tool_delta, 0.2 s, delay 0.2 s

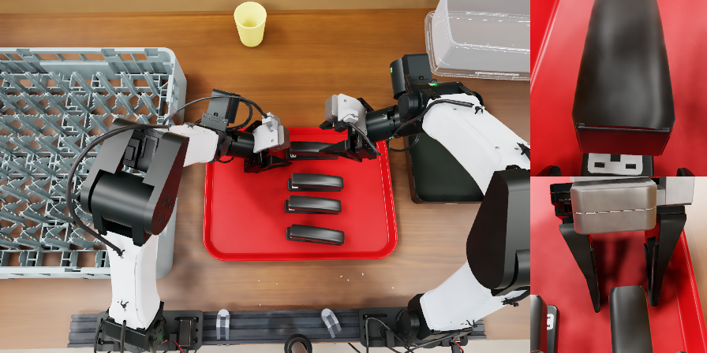R 120 660 291, -78 63 4, 7 2 100, 52. L 44 769 303, 87 49 2, 4 -3 -100, 47. Camera 785, 0 95 31, 100 0 0

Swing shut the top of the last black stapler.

R489477461493501505500 L533494452503501505501
